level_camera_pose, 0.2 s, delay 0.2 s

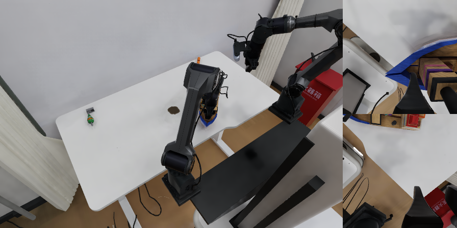R 354 626 815, 5 98 20, 9 -20 97, 38. L 181 822 696, -1 100 0, 18 0 98, 52. Camera 932, 0 77 64, 100 0 0
R588656454505598520509480597038 L545706424499600500518500598052

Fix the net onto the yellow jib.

R588656454504598520509480597037 L546704425500600501518499598052
